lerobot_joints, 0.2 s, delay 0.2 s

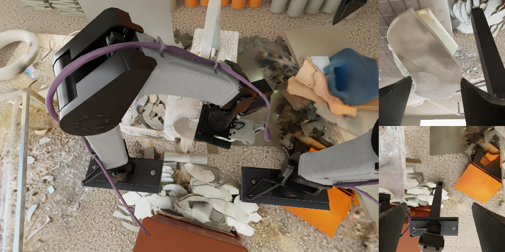R joints -12 86 111 -88 -6 -9, 272 -274 816, 46 2 -89, -2 -100 -3, 85. L joints -63 106 64 -55 -3 36, 142 14 526, -1 13 -99, -99 17 3, 64. Camera -75 0 1073, 38 9 -92, 9 -99 -5
{"right_j1.pos": -11.9, "right_j2.pos": 86.0, "right_j3.pos": 111.1, "right_j4.pos": -88.4, "right_j5.pos": -6.2, "right_j6.pos": -9.1, "right_grip.pos": 98, "left_j1.pos": -63.2, "left_j2.pos": 105.6, "left_j3.pos": 63.9, "left_j4.pos": -55.2, "left_j5.pos": -3.0, "left_j6.pos": 36.2, "left_grip.pos": 73}

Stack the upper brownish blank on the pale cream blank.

{"right_j1.pos": -11.9, "right_j2.pos": 86.0, "right_j3.pos": 111.1, "right_j4.pos": -88.4, "right_j5.pos": -6.2, "right_j6.pos": -9.1, "right_grip.pos": 99, "left_j1.pos": -62.7, "left_j2.pos": 105.5, "left_j3.pos": 63.5, "left_j4.pos": -54.9, "left_j5.pos": -4.6, "left_j6.pos": 36.4, "left_grip.pos": 65}
